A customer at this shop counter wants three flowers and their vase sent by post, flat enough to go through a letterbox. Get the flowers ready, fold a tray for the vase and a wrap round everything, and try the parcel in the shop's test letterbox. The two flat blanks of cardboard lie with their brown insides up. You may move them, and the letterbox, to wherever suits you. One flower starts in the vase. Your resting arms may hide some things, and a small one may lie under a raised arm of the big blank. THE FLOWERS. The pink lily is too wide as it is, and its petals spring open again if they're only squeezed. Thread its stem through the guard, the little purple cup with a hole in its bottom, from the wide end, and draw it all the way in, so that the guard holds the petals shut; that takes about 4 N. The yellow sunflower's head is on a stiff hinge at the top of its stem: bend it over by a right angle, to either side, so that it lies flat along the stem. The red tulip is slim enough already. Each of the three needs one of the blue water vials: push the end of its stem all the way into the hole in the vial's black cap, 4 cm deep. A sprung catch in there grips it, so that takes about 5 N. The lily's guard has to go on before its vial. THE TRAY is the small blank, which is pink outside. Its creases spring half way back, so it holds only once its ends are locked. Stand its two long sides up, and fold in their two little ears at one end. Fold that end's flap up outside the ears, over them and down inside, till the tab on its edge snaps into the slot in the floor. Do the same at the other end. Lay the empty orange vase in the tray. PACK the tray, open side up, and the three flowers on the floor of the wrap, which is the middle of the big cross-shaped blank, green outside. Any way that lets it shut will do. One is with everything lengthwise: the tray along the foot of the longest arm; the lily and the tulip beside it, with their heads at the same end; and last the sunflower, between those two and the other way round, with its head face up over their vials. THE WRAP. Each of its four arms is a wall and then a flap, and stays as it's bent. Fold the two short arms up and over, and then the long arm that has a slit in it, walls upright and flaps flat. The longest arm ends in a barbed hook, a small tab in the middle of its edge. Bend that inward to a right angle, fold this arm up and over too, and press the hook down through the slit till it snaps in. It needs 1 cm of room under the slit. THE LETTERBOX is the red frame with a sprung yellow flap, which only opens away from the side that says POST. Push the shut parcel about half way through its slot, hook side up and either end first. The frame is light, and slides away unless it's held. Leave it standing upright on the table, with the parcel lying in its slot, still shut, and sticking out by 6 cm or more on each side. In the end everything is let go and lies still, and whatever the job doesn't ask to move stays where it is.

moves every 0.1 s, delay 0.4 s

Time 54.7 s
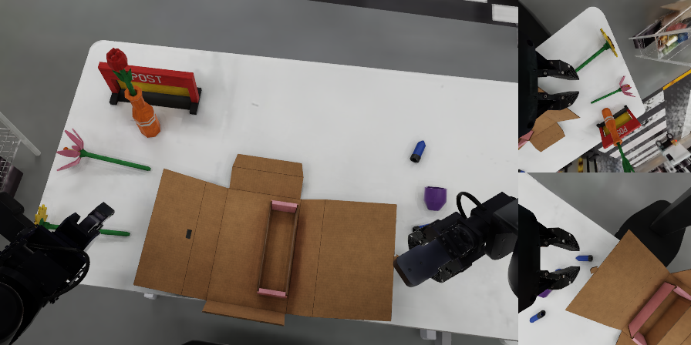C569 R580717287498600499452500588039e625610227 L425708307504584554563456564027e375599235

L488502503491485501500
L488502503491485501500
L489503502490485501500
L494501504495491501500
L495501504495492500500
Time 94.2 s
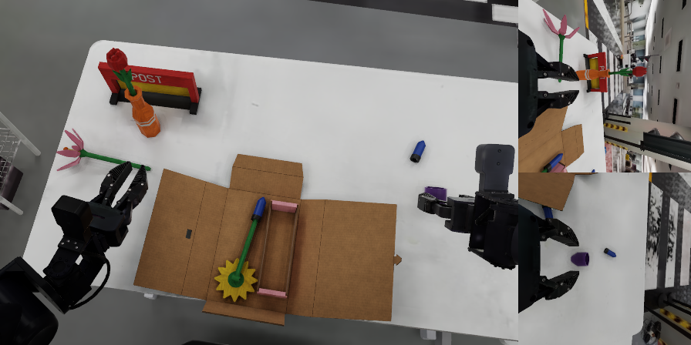C569 R594716317504588548600500492061e610635213 L440704332526533591596496474022e388625230

L490499509492484494500
L490499509492484494500
L492499510492485493500
L491499510492485494500
L492498510492484494500
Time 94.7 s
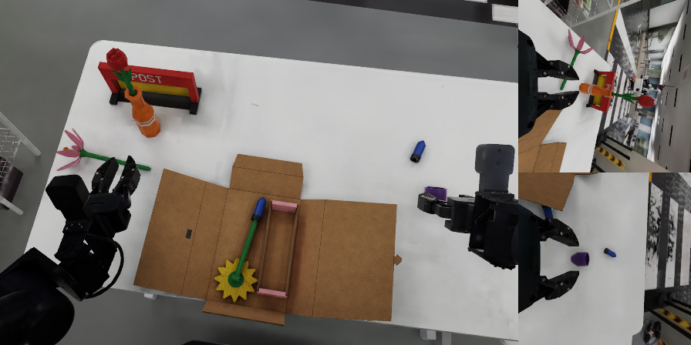C569 R594716317504588548600500492061e610635213 L432705335502546589598484506026e388626230

L492498510492484494500
L492498511492485493500
L491499511491485493500
L491499510491485494500
L491499511491485494500
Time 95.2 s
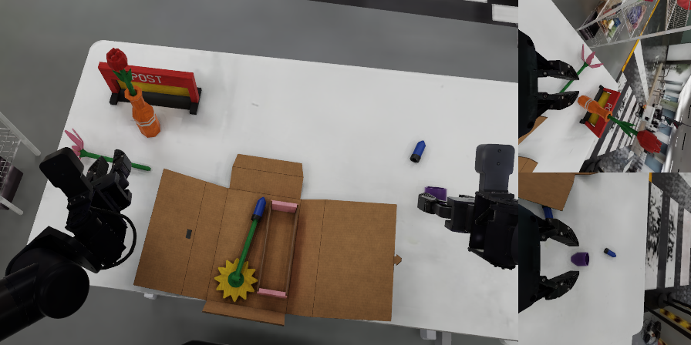C569 R594716317504588548600500492061e610635213 L426707339481562576588477541026e391628234

L492500510491485493500
L491499510491485493500
L491500510491485493500
L492500510491485493500e517508515
L492500509491485493500e518507517
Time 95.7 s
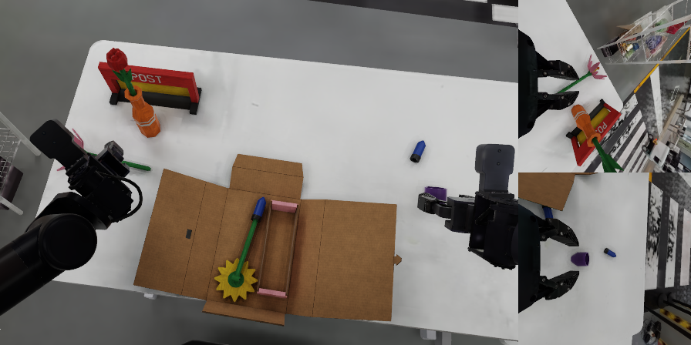C569 R594716317504588548600500492061e610635213 L421709341471576558572478566026e395631239

L492501508490485493500
L492501509490486493500
L496499508495492495500
L496499506496493496500
L496503503493490494500
